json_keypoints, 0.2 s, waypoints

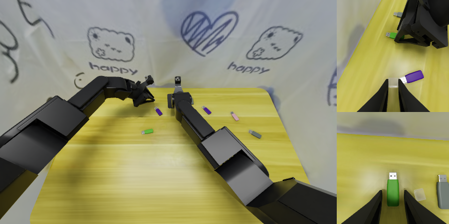R 617 -11 16, 54 5 -84, 9 -100 0, 33. L 596 111 63, 22 -66 -72, -95 -31 0, 15. Base. Camera 218 24 593, 50 1 -87, 2 -100 0
{"right": {"points": [552.1, -17.1, 116.9, 614.7, 14.9, 16.2, 619.6, -37.4, 16.2]}, "left": {"points": [570.0, 189.4, 149.1, 579.5, 105.1, 62.5, 612.5, 115.9, 62.5]}, "base": [0.0, 0.0, 0.000]}

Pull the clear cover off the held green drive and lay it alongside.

{"right": {"points": [551.0, -18.7, 117.1, 611.0, 12.7, 14.6, 615.6, -39.9, 14.8]}, "left": {"points": [570.2, 189.3, 149.0, 586.4, 107.2, 62.4, 605.4, 113.4, 62.4]}}
